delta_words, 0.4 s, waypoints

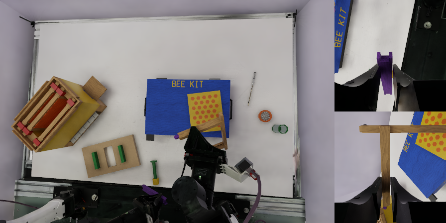R 1 595 -29, 17 48 86, 16 84 -51, 13. L -118 699 -246, 74 64 23, 17 16 -97, 20. Camera 896, -13 99 5, 99 13 0

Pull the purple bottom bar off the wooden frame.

R left 1 tipaway 0 close 13 L right 16 down 46 away 8 tipaway 6 cw 24 tipleft 19 close 20
